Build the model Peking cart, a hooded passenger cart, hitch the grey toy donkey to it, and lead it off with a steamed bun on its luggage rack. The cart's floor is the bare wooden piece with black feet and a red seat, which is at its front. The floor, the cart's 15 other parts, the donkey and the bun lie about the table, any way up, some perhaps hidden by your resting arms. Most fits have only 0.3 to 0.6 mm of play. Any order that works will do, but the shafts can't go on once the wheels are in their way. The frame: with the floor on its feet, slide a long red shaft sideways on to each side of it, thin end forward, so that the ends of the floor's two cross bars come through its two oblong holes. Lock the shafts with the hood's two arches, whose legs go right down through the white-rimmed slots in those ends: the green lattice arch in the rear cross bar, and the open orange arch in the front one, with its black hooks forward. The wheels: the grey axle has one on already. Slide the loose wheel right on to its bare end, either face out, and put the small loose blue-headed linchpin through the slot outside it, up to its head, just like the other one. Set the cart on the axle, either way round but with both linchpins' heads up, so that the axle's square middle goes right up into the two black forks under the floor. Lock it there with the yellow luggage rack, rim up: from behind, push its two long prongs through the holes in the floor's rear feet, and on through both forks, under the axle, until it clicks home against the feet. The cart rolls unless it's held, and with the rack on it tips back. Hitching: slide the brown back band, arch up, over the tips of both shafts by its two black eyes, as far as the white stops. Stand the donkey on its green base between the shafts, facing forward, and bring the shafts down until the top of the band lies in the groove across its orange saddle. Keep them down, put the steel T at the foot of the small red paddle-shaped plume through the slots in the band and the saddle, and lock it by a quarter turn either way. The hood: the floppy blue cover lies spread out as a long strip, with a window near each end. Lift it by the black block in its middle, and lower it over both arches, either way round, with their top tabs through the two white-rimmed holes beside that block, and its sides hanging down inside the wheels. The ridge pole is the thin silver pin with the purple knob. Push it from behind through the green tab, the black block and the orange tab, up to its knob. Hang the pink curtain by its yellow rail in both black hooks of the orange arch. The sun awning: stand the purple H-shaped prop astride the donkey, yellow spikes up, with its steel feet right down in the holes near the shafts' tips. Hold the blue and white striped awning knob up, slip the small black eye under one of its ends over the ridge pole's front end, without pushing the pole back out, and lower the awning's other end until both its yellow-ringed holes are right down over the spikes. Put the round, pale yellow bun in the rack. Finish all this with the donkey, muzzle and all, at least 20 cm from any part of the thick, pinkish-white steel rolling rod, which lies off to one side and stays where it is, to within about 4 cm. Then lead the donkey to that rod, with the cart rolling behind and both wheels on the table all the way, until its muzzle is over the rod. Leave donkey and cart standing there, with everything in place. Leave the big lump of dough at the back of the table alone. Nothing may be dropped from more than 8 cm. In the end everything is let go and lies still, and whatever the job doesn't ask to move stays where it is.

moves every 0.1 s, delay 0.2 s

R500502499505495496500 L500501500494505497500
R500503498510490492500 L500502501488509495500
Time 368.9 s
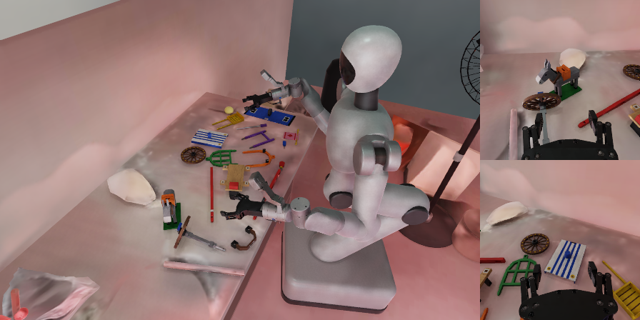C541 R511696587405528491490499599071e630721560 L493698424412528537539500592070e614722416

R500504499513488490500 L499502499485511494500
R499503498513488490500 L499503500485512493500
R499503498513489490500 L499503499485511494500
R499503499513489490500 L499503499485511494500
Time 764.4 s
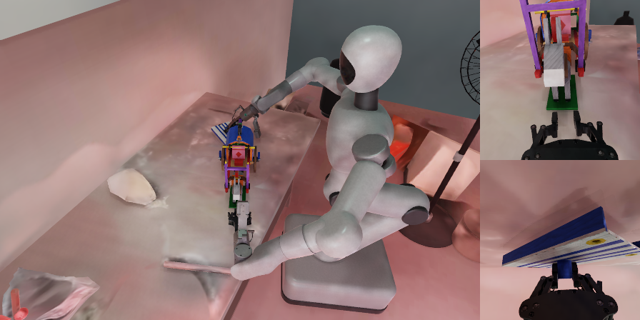C541 R487740594433572520472500404020e599661609 L505735449496524597600503503024e569673381

R505497501500506502490
R504496502500505502490e504505501
R502497500
R500497500
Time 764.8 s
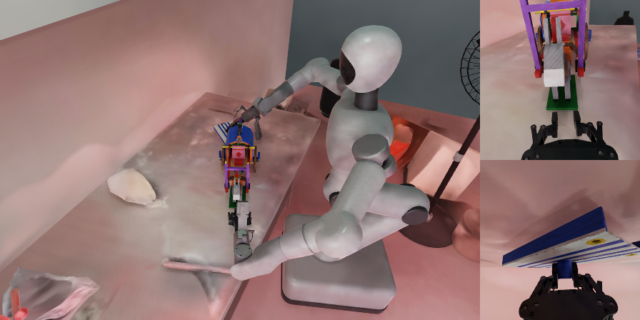C541 R489740595434571525464500407020e600662609 L505735449496524597600503503024e569673381

R499497501
R498496501
R498496501
R498496501
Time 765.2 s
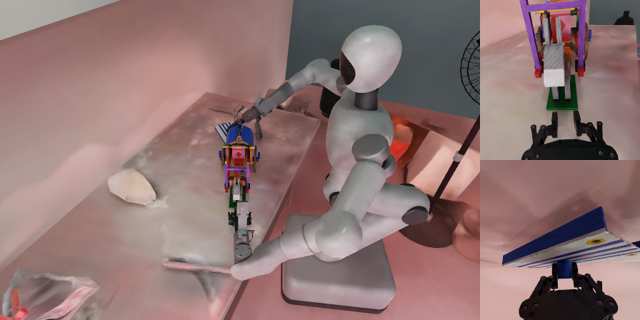C541 R489740595434571526464500407020e601662610 L505735449496524597600503503024e569673381

R498496501
R498496500
R498496500
R498497500
R498497500
R498497500
R498497500
R499498500
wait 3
R500504500
R500507500499500499490
R501508500
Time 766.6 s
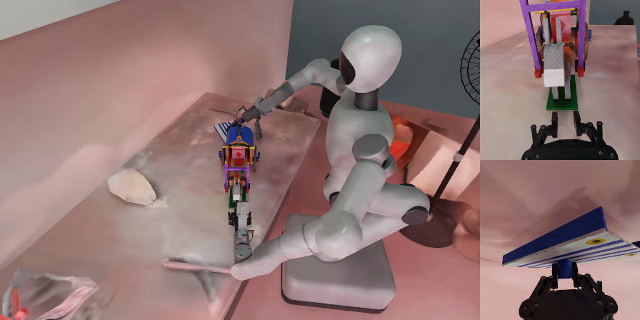C541 R489739595433570526463499407020e601663609 L505735449496524597600503503024e569673381

R501507500
R501508500
R501509500
R502507500
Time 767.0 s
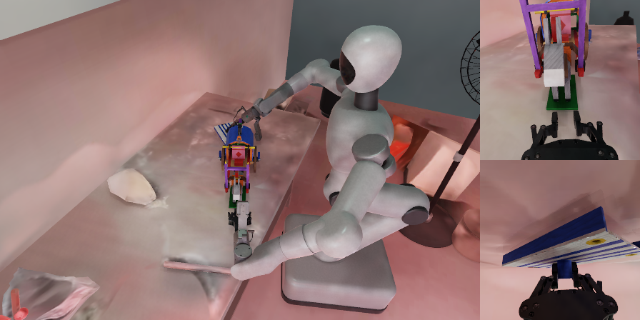C541 R489742595434571525464499407020e600663609 L505735449496524597600503503024e569673381

R502506500
R501506500
R501506500
R501505500
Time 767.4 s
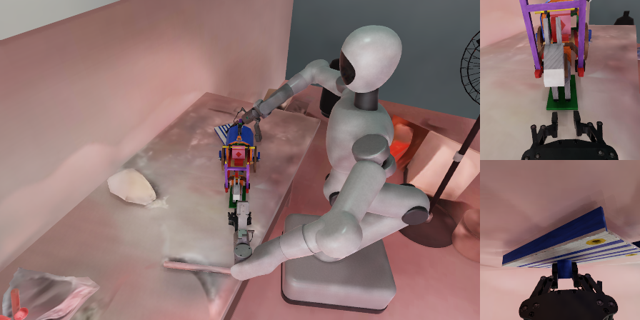C541 R489743595434571525463499407020e600664609 L505735449496524597600503503024e569673381

R501504500
R501503500
R501502500
R501502501
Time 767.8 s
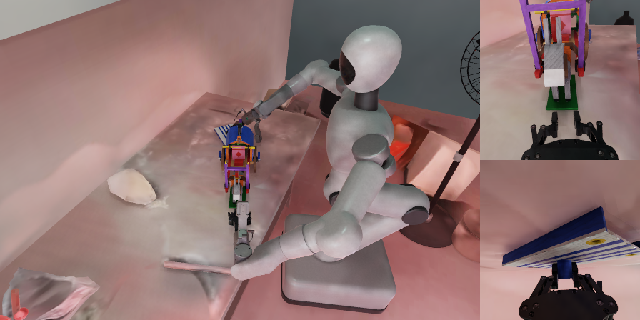C541 R489744595434571525464499407020e599664609 L505735449496524597600503503024e569673381

R501502501
hold
hold
hold
R501501500500500499514
R501501500500501499509
R500501500500501499508
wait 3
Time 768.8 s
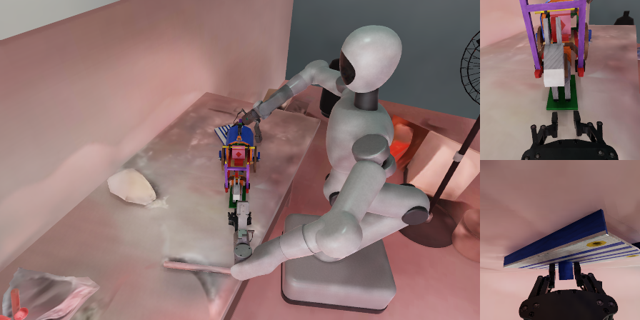C541 R489745595435572525463499407028e599664609 L505735449496524597600503503024e569673381

R501498499
R502496499
R504494498
R505492497
R507489496
R509488496
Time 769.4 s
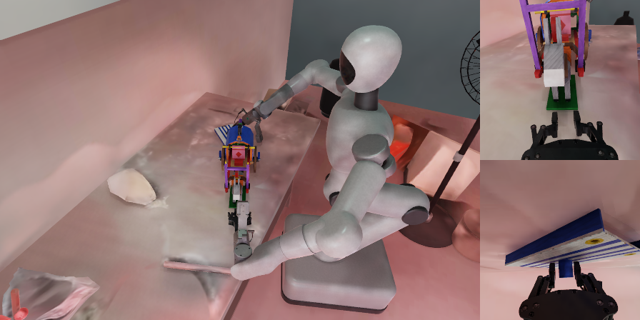C541 R491744594435572526463500407028e601663609 L505735449496524597600503503024e569673381

R511486495
R512485495
R506490496
R501496499
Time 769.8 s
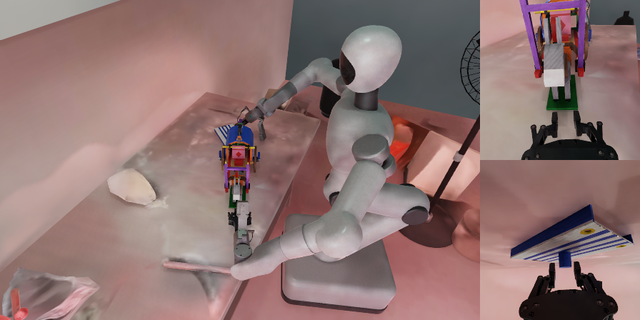C541 R495739592435572526463500407028e603662611 L505735449496524597600503503024e569673381

hold
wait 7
R500498501500492497507
R500498502501485493507
R499496508502485492505
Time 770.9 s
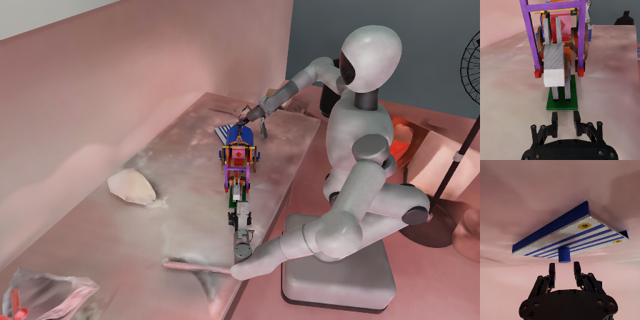C541 R496738591435573521468499405030e605660611 L505735449496524597600503503024e569673381

R499497507501484493500
R499496507501484494500
R500497509501484493500
R499497507500483494500
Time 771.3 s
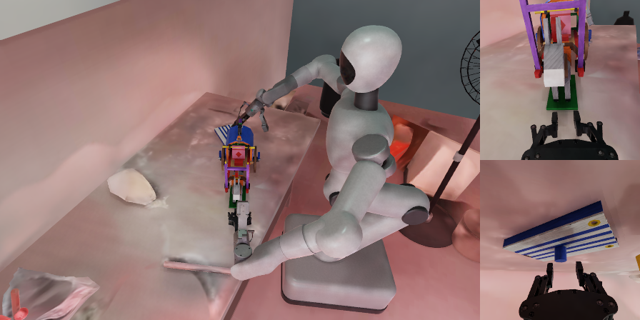C541 R495737592440580507493503400034e607657612 L505735449496524597600503503024e569673381

R499497508500483495500
R500498507500483495500
R499498506500483495500
R499497506499483496500
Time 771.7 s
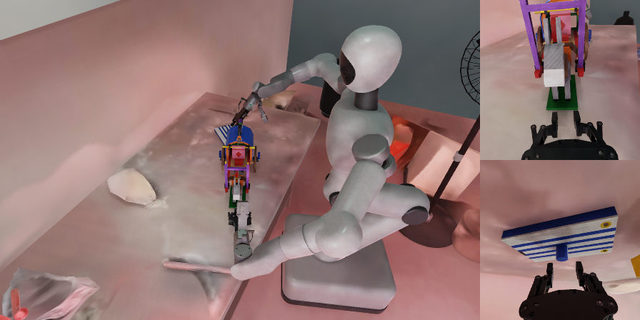C541 R496736594447584491520502402034e606655612 L505735449496524597600503503024e569673381

R499497506499483496500
R498499505500491498500
R497500503
hold
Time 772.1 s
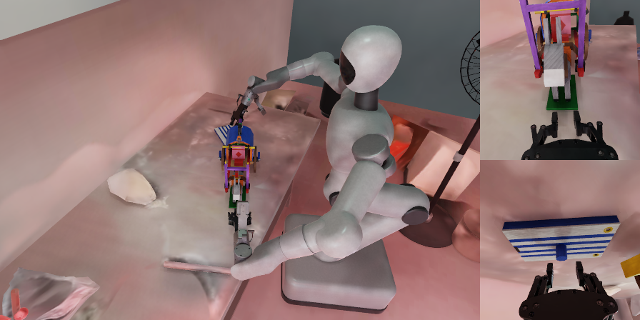C541 R495734595455587479540499409034e603654611 L505735449496524597600503503024e569673381

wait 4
R496509498
R492515496
R496514496
R497512498
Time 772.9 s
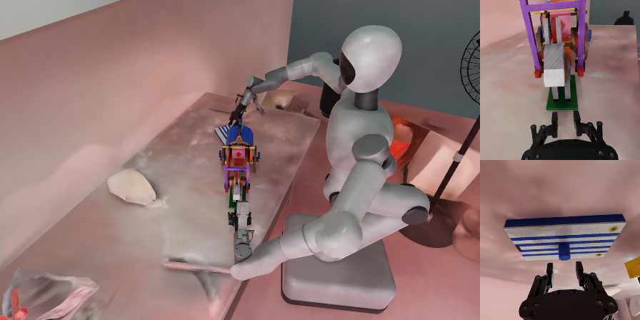C541 R493737595454586480540500408034e601654611 L505735449496524597600503503024e569673381

R496512499
R496512497
R497510498
R498507499
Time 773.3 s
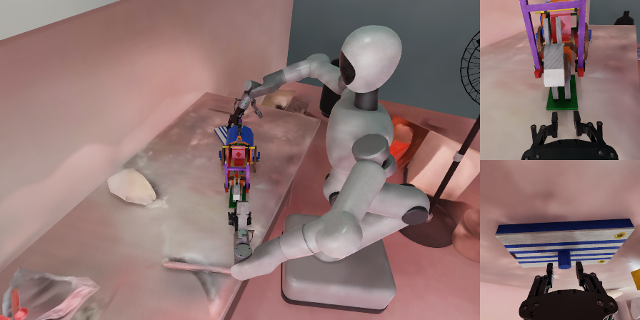C541 R491741594454587480540500408034e598656609 L505735449496524597600503503024e569673381

R499506499
R498506499
R499506499
R499506499
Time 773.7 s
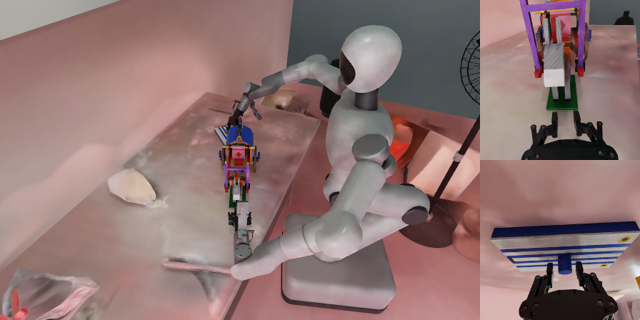C541 R490743593454587480540500408034e596657608 L505735449496524597600503503024e569673381

R499507499
R499505499
R500503499
hold
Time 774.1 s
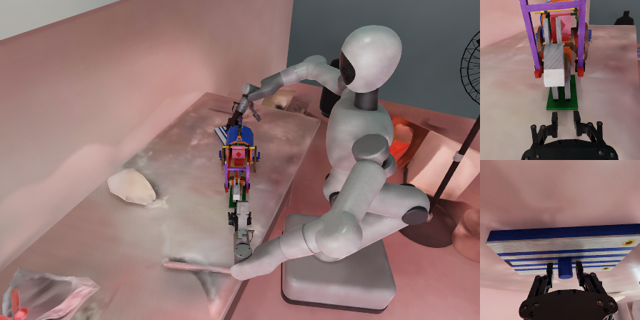C541 R490745593454587480540500408034e595657608 L505735449496524597600503503024e569673381

R501502500500500500466
R501502500500500500466
R501501500500500499477
R501501500500500499481
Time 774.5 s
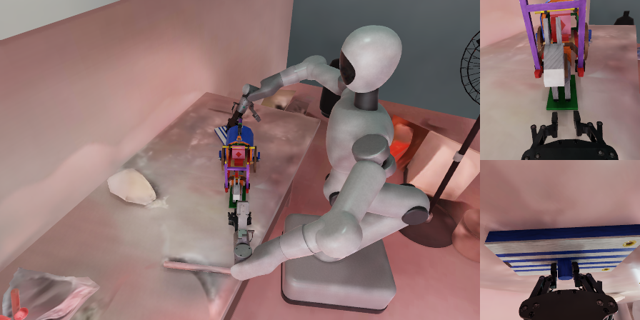C541 R489745593454586480540500408020e595658608 L505735449496524597600503503024e569673381

R501501500500500500481
R501501500500500500481
R502501500
hold
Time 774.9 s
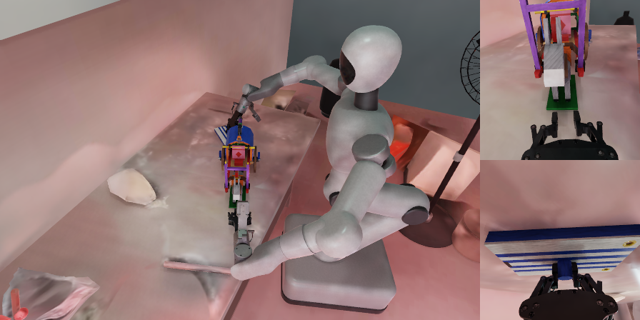C541 R489745593454587480540500408020e595657608 L505735449496524597600503503024e571671379

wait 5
R500479500 L512482498497499501500
R500456501 L524464495495499501500
R495440500 L528451492494499502500
R495438499 L527451495494499502500
R494439497 L524449498494499503500
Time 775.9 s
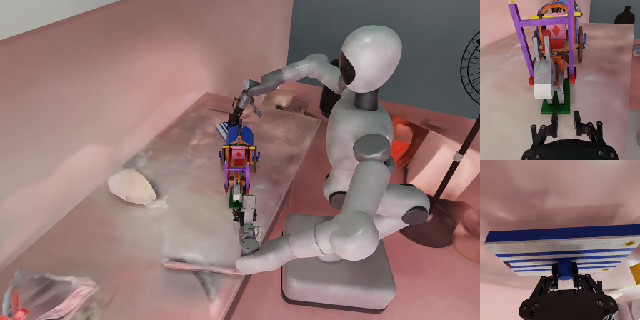C541 R491733593456587480540499408020e597653609 L512725447495531595600504504024e580663372

R492439497499499503490 L522448500493499503500
R486442488499499505490 L519446502492499503500
R482445481499499507490 L518445503492499504500
R476454469498498509490 L515445506492499504500
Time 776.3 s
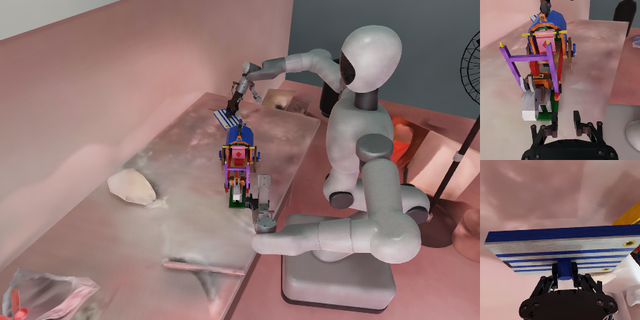C541 R489711592454586479540499408020e598648609 L522706447493541591600506505024e596654364

R472461464498499510490 L513446508491499504500
R476470464498499508490 L509452509491500504500
R481476468497498507490 L505459510492500503500
R482480471497499506490 L503463510493499503500
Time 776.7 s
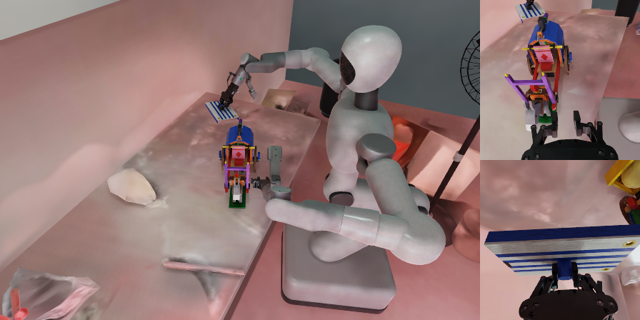C541 R479695579444580477541502409020e595645608 L527686449490552585599510506024e605652362

R483480470497500506490 L500464513493500503500
R484480468497500506490 L497465514492500503500
R485480469498499506490 L495466515492500503500
R486479468497500506490 L492468517492500503500
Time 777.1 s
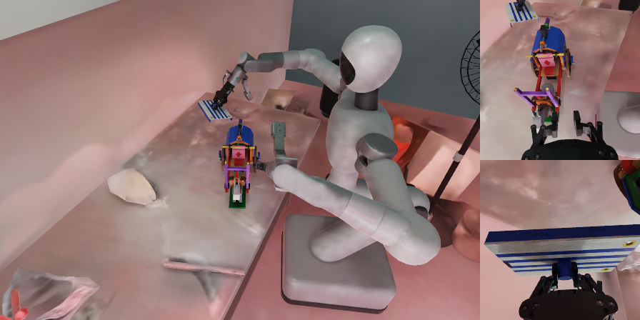C541 R472688568438574474541501409020e590645605 L527672454487561578599513506024e601650363

R487479468496500505490 L488470519492500503500
R488480467497500505490e489494492 L486471520492500502500e456491515
R489480467497501505490e489493492 L482475521492500502500e455490519
R490479467497501505490 L480480524494501501500
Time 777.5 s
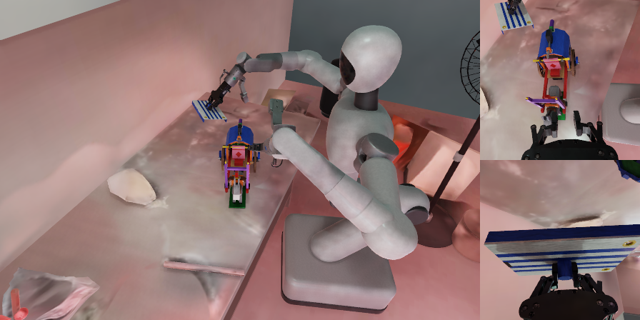C541 R467681555433569471540500408020e586645603 L523661460484570569598517505024e587646367

R491479467496501504490 L478482523493500501500
R493480465496502504490 L487488514496500501500
R495482464496502503490 L497495506
R496483463496502503490 Le506490498
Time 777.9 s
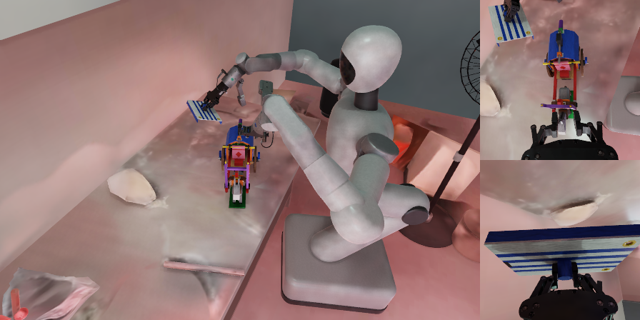C541 R464674543429564471536498407020e581644599 L515654468483576563598519503024e575641374

R498484463495503502490 Le507488498
R501486462495503501490 L498499497
R501486462496503501490 L498499498
R504489462496503500490
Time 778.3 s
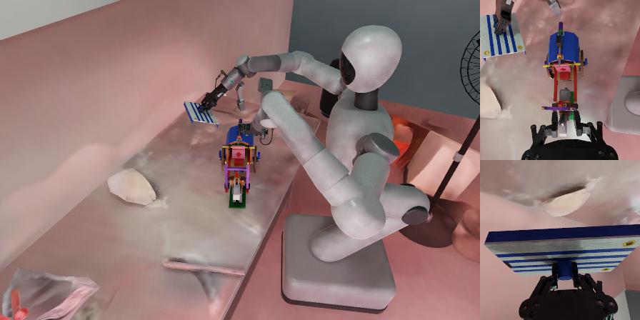C541 R463668529426561470532493406020e576644594 L516654469484576563598519503024e575638374

R508491461496504498490
R509492462496504498490 Le505492499
R513494463497504497490 Le506491499
R517498466498505496490 L499499498
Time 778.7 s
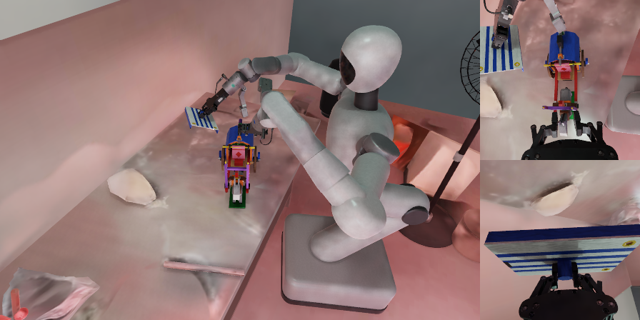C541 R465666515426561472525487404020e570643588 L516654469484575564598518503024e575637374

R518499465498505496490
R520502468499505494490
R523505471500505493490
R524505472500505494490
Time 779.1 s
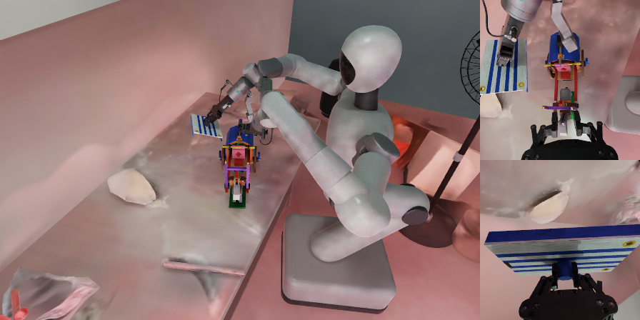C541 R473668502429567477515483403020e565641581 L515654469484576563598519503024e576635374

R527509475501504493490 Le504493500
R529511479502504492490 Le505492500
R528511481503504492490e497477484
R528514483503504492490e499474486
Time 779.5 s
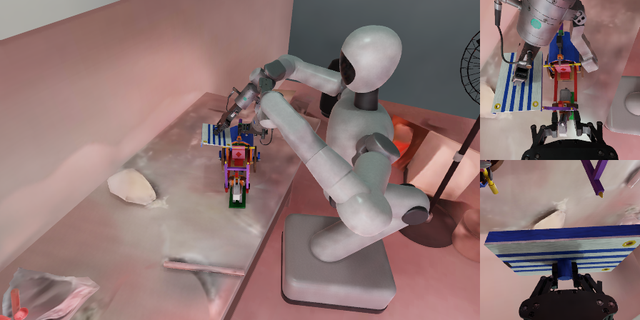C541 R484673493436575483506483402020e562638574 L515654469484575564598519503024e577634374

R526514489504504494490
R525516490504503494490
R517510492502502496490e501484491
R509510496501501498490e503484495
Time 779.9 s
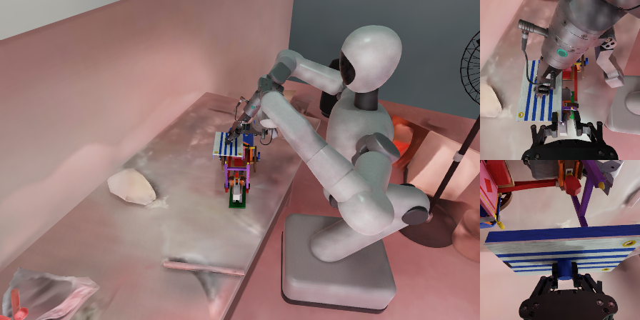C541 R495680488445583490498487401020e561632569 L515654468483576563598519503024e577633374

R506511500502501499490 Le504494500
R507513500 Le504493500
R506511499501501499490
R505510499e505483496
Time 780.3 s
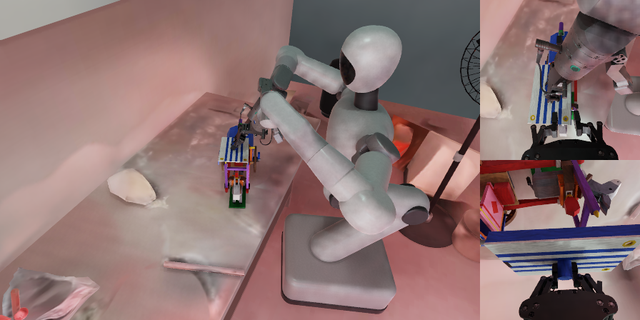C541 R499685487447584492497489401020e561628567 L515654468483575564598519503024e578632374

R504508499500500499490e507477495
R500502502
R501503501501501500490
R502504499e504485493
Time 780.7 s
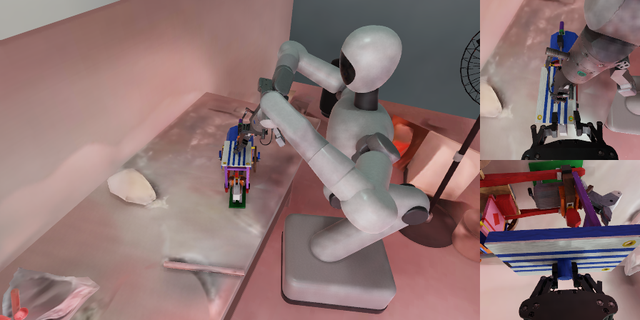C541 R501689487449585493496489401020e563624566 L515654468483575563598519503024e578631374

R503505499e506481492
R500500501501500501490 Le503493500
Le504493500
Re502494496
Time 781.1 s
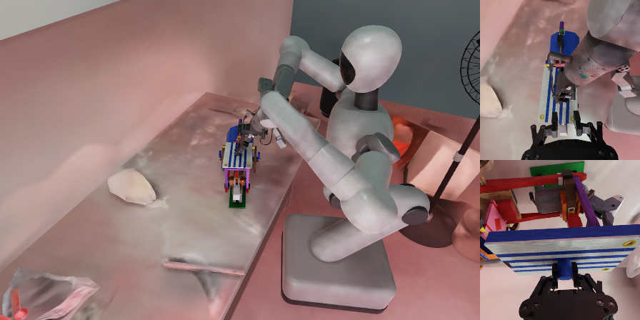C541 R502691487449586494495490401020e564620565 L515654469484575564598519503024e579631374

R499499500e502494497
R498498500
R499498499
R499498499
